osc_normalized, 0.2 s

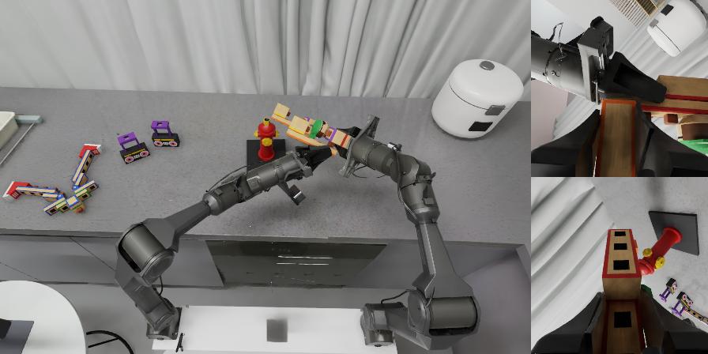R 381 -172 264, 77 46 -45, -63 39 -67, 31. L 325 -122 279, 37 -91 18, 77 20 -61, 31. Camera -145 11 870, 55 1 -83, 3 -100 0

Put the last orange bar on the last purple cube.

[0.000, 0.000, 0.000, 0.000, 0.000, 0.000, 1.00, 0.019, -0.012, 0.007, -0.009, -0.012, -0.002, 1.00]
